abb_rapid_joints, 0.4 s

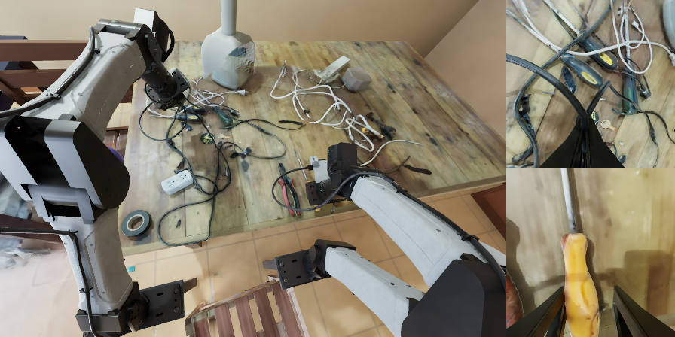R joints -17 68 29 -38 5 -14, 191 -304 20, 20 -14 -97, -8 -99 13, 43. L joints -14 131 128 -64 3 -43, 518 87 143, 37 -15 -92, 41 -86 31, 5. Camera 49 1 566, 43 -19 -88, -21 -97 11
T_ROB_R: MoveAbsJ [-17.2,67.8,29.3,-38.3,4.6,-14.3], vmax, fine, tool0;
T_ROB_R: g_MoveTo 43.2;
T_ROB_L: MoveAbsJ [-14.5,130.9,128.4,-63.9,3.2,-42.9], vmax, fine, tool0;
T_ROB_L: g_MoveTo 4.5;

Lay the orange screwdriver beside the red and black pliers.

T_ROB_R: MoveAbsJ [-17.1,65.8,32.4,-43.6,4.8,-14.4], vmax, fine, tool0;
T_ROB_R: g_MoveTo 44.7;
T_ROB_L: MoveAbsJ [-15.6,128.0,123.3,-62.9,3.3,-38.7], vmax, fine, tool0;
T_ROB_L: g_MoveTo 0.0;
